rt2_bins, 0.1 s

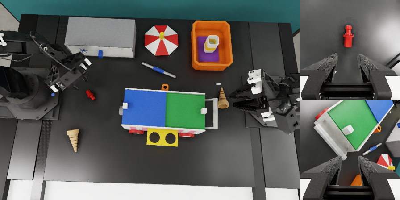R -55 -241 192, -3 75 -66, 59 54 60, 30. L 25 267 68, -25 -27 -93, -70 72 -2, 34. Camera -219 13 791, 26 0 -97, 3 -100 1

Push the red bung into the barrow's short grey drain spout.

0 125 127 124 127 117 137 131 128 128 127 128 129 128 104
